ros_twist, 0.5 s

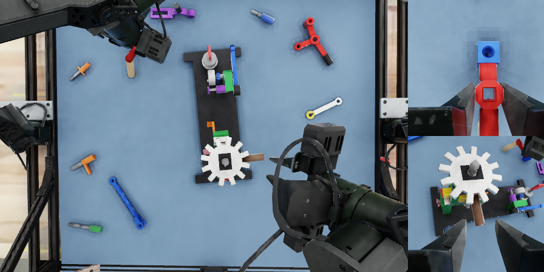R -62 -104 260, 24 56 -80, 97 -9 22, 28. L 218 187 42, 2 -1 -100, -41 -91 0, 24. Camera 4 2 697, -2 3 -100, 0 -100 -3

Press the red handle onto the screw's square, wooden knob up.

right_twist: {linear: {x: 0.000, y: 0.000, z: 0.000}, angular: {x: 0.00, y: 0.00, z: 0.00}}
right_gripper: {position: 0.028}
left_twist: {linear: {x: 0.001, y: -0.001, z: 0.066}, angular: {x: 0.00, y: 0.00, z: 0.01}}
left_gripper: {position: 0.000}
